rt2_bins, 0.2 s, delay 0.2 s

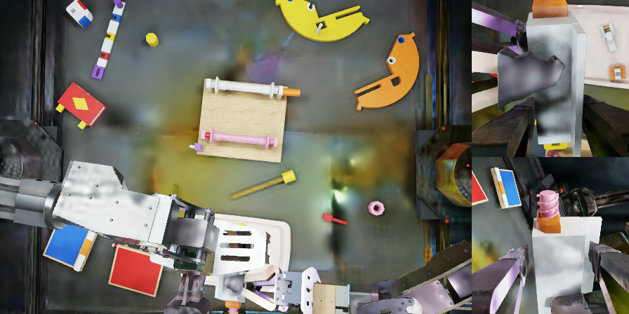R -162 -5 283, -5 95 -32, 34 32 88, 45. L -123 1 270, -35 -31 -88, -3 95 -32, 27. Camera -6 -4 846, 4 1 -100, 1 -100 -1

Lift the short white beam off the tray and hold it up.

0 132 102 149 132 127 126 0 128 128 128 128 128 128 255
